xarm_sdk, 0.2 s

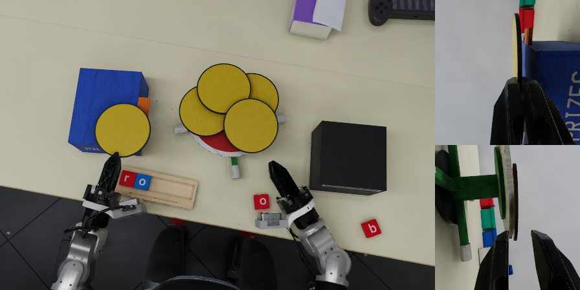R 289 -89 94, 75 64 15, -10 -12 99, 20. L 254 220 107, 99 -12 3, 3 0 -100, 3. Camera 134 -1 846, 24 4 -97, 16 -99 0
right.set_servo_cartesian([289.1, -89.4, 93.6, 81.2, -1.6, 131.0])
right.set_gripper_position(201)
left.set_servo_cartesian([254.2, 220.2, 107.1, -88.5, 0.3, -96.6])
left.set_gripper_position(35)

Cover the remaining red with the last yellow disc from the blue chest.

right.set_servo_cartesian([289.2, -89.5, 93.6, 81.2, -1.7, 131.0])
right.set_gripper_position(204)
left.set_servo_cartesian([256.3, 189.7, 110.1, -86.6, 0.0, -100.9])
left.set_gripper_position(0)
